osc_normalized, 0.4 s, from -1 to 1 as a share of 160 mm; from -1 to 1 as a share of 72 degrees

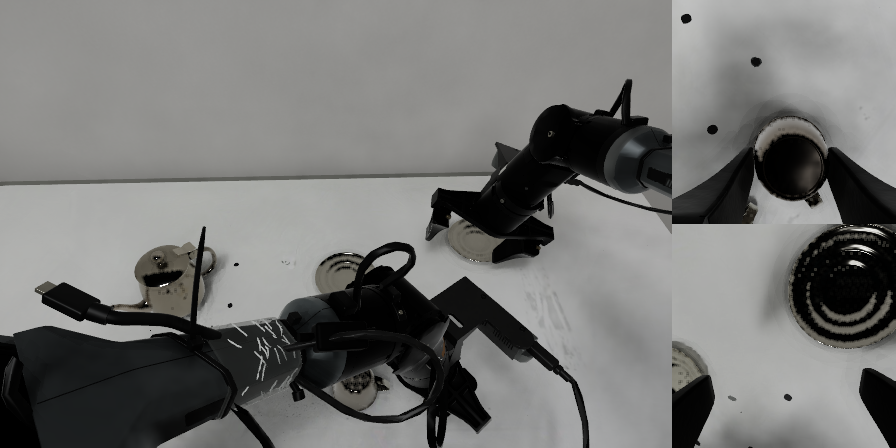R 485 -185 66, 20 28 -94, -17 -93 -31, 99. L 304 -112 37, 18 -29 -94, -82 -57 1, 52. Camera 86 -3 538, 68 0 -73, -2 -100 -2

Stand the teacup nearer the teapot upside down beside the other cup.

[0.089, -0.185, -0.016, -0.149, -0.055, 0.143, -1.00, 0.004, 0.009, -0.045, -0.003, -0.002, 0.003, 0.32]
